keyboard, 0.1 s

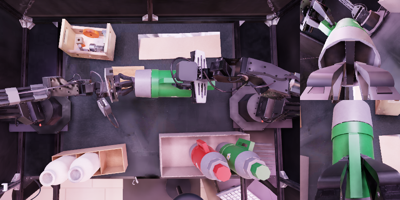R 78 588 103, -67 74 1, -2 -2 100, 14. L -50 658 108, 100 7 7, -2 85 -52, 13. Camera 857, 0 100 7, 100 0 0

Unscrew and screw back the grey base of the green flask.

R> x14 L> i4 x13
